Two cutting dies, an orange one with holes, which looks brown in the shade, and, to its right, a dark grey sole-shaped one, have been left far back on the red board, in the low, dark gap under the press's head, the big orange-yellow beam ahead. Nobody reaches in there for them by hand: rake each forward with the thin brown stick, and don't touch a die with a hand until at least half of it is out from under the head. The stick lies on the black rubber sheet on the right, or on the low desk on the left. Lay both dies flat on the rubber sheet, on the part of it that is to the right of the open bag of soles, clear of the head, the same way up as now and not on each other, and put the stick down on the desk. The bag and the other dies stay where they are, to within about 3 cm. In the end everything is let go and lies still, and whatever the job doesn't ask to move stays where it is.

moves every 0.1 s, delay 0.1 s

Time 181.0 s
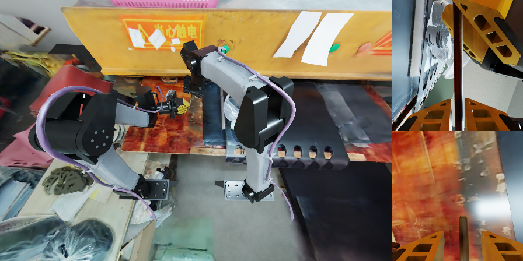C566 R495613350482594528594525476030 L493607329598507518503402520007

hold
hold
hold
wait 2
R501499501500500500470
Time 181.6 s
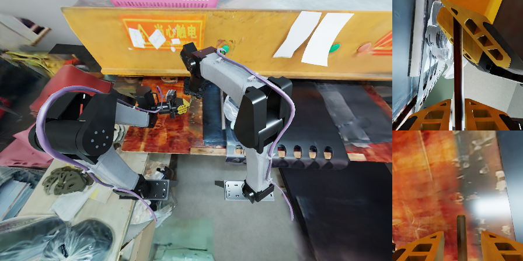C566 R495614349483595527594524476030 L493607329598507518503402520007

R501499501500500500470
R501499501500500500489
R501499501500501500494
R501499501500501500494
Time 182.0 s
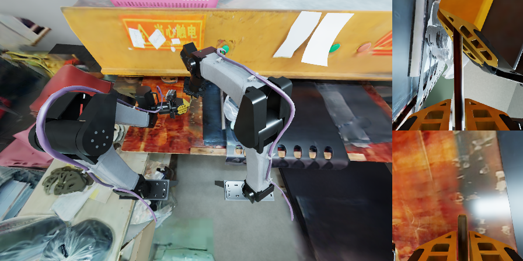C566 R495614349483595527594524476007 L493607329598507519503402521007

R501499501500501500494
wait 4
L499500503501498500534
L498500506501496500534
L496499509502486502531
R500498500 L494498511502476503507
L493496508502468504511
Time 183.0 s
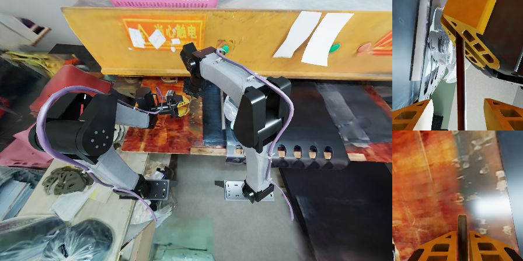C566 R495614349483595527593525474007 L492610330596509525504403522044

L492485508506463505508
R501498500 L490480508508462505513
L488480510508463505509
L483482513507460505500
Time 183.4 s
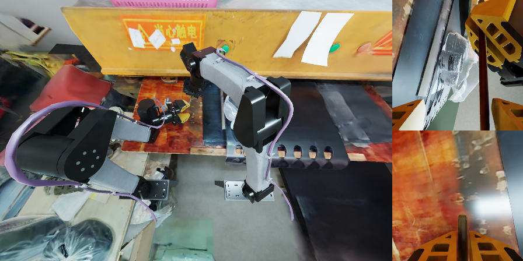C566 R495614349483595527593524474007 L493613327584518552505403526059

L478483515507457505500
L477482512508453505495
L475481509508450506495
L478480506508453505493
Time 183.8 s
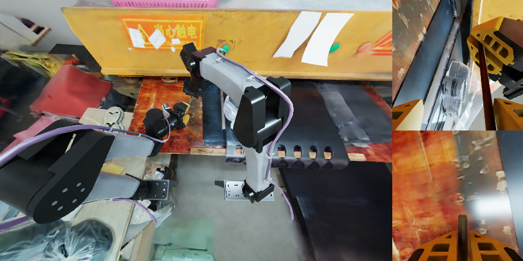C566 R495614349483595527594524475007 L492613327559524577507403525059

L479481504507456504500
L487485503505466502495
L496486502504476500500
L497484505505484498500
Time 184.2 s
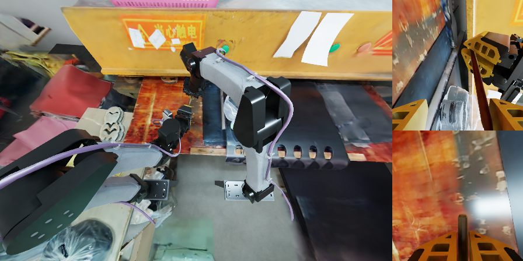C566 R495614349483595527594524475007 L493612325531523592507403522052

L496483509504488497500
L494487509503491497500
L497488508503494497500
L499489507502496497500
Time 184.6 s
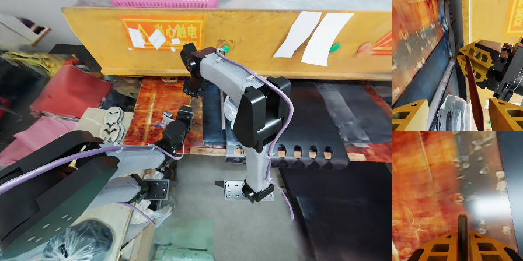C566 R495614349483595527594524475007 L492610325522521595506402520051

L501490507502497497500
L501491506502498497500
L500495503
hold
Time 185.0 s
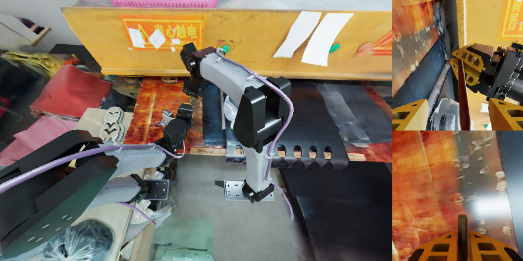C566 R495614349483595527594524475007 L492608326520519596504402519051

hold
hold
L500499500500500500460
L500499500500500500460
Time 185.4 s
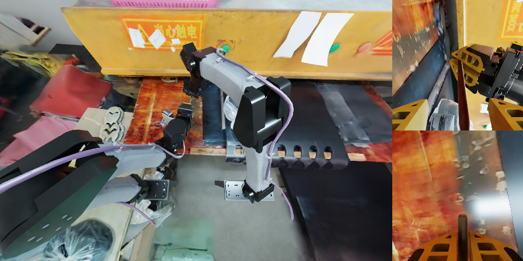C566 R495614349483595527594524475007 L492608326520519596503402519042

L500500500500500500468
L500501500500500500489
L499502499499500501494
L499502499499500501494
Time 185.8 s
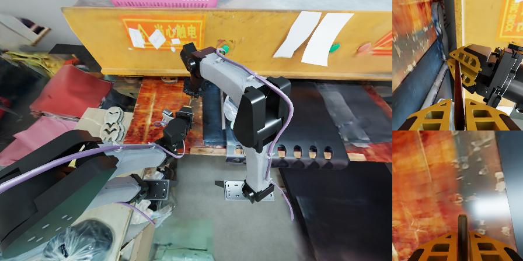C566 R495614350483595527594524475007 L492607327520518596503402518007

L499502499499500501494
L499502499
L499502499
L499502499
L500502499
L499502499
L499502499
L500502499
L499502499
L499502500
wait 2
L500502499
hold
R500500498500499500524
R501500497499499500524
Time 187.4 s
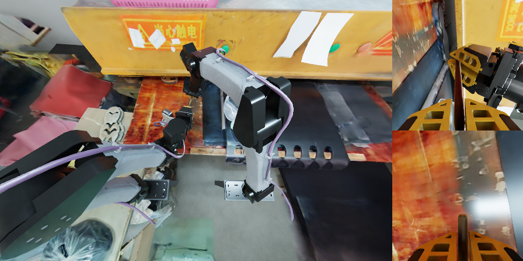C566 R495614349483595527594524475011 L492607327519519596503402519007

R504494493498499499518
R507489489496499498500 L501494501503500498494
R511471486497496497500 L501492501503501497494
R514454485498493497500 L501492501503500497494
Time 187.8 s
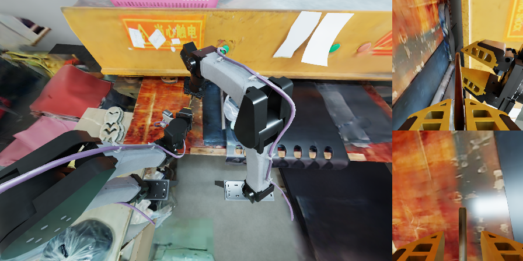C566 R496613348484595526594523475029 L492610326519522596506402521007

R525444487503482497505 L502493501503501497494
R538443487507473497505 L503495500502502498494
R559459483508464493511 L503500505500502499495
R571477479508457490509 L504506508496503501495
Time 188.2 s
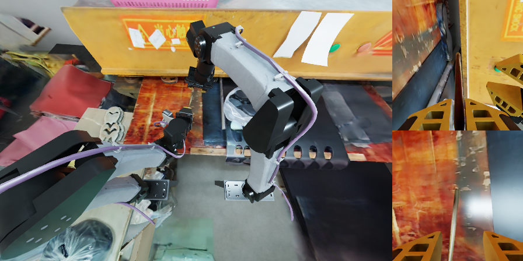C566 R504596345481594529597523491036 L492609326519521596504402520007

R575495474505454487513 L506511521492504502495
R573501474504452487508 L506516534488504503494
R569500475504452488512 L507519545485504504494
R567498475504453489508 L507523548482504504494
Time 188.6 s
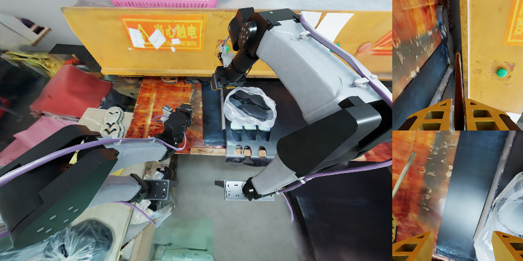C566 R530590339481594528595511528052 L491609334519524595505403524007

R558497477503461492509 L506524548481504504494
R550498480502467493505 L505525548481504504494
R532501485500478496505 L504522543484503503494
R520503490499486499500 L504520538486503502494
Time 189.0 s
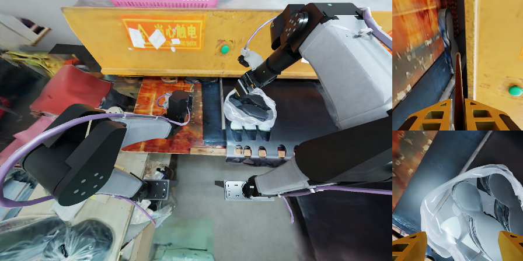C566 R552587335482594528583499556063 L491610351517535592507406534007

R507504493498492501500 L504516527489502502494
R500504494498495502500 L504511520492502501494
R496504495497496502500 L503510510494502501494
R497504495497497502500 L502510505495502500494
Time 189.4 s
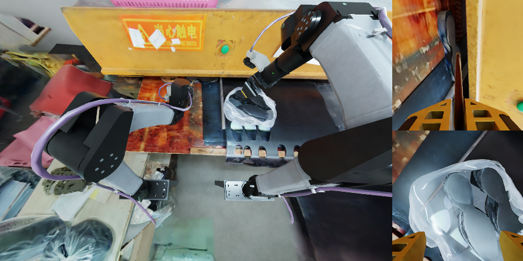C566 R556586334481594528579497562064 L492611360517540590507408539007

R497505495497498502500 L501511503495501500494
R497504496497498502500 L502510503496501500494
R498504497497499502500 L502510503496501500494
R498504497497499502500 L502510504496501500494
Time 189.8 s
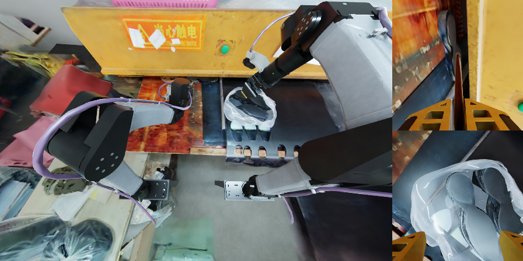C566 R555586333480594527578498563064 L492612360517541590508409540007

R499504499 L502508503496501500494
R500503500 L501504502
R501503501
R501503502
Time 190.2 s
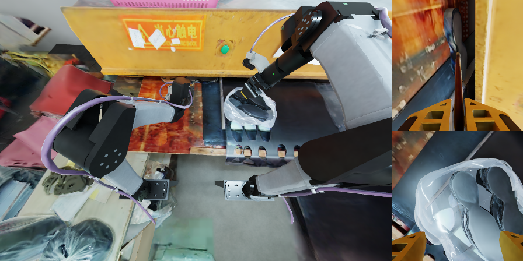C566 R555587332479594526577500564064 L493614361518544588508410544007

R501503502
R500503502
R500503502
R500503502
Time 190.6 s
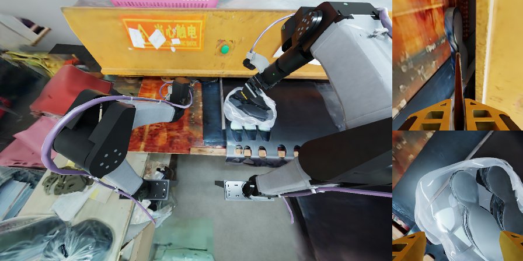C566 R555587332479594525577500564064 L493614361519545588508411544007

R500502502
hold
hold
hold
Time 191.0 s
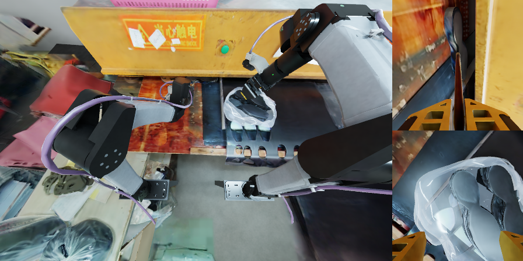C566 R555588332479595524577501564064 L493614361519545588508411544007

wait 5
L501494505507502498494
L503488509513504496494
L503492512517505495494
L501498511518506496494
L500509510515506498494
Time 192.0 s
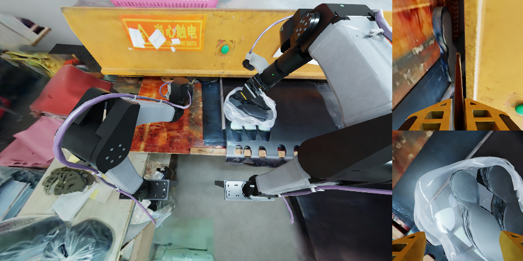C566 R555588332479595524577501564064 L493613365521536591504407536007

L500513511512505500494
L503511516509504500494
L505508521507504501494
L509500528507503500494
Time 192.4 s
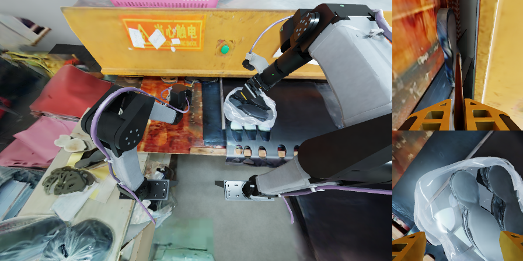C566 R555588332479595524577501564064 L492622369524531592504405531007

L510494533507503500494
L511494533506502501494
L511498532505502501494
L510503529503502502494
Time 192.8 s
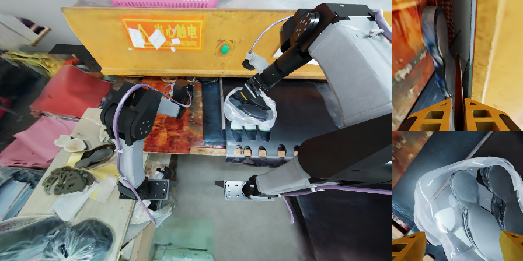C566 R555588332479595524577501564064 L494621380525525594502403526007

L508508525501502503494
L506509518500502503494
L504507512500502503494
L503506505500502503494
